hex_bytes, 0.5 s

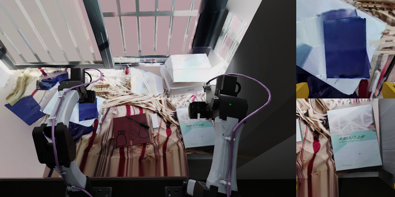R 231 626 365, 2 89 46, 100 -2 -1, 93. L -337 772 529, -20 89 40, 98 14 17, 69. Camera 942, 0 82 57, 100 0 0

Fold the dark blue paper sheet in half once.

8008008008008008000008097FF7EB7F38107FE3EF
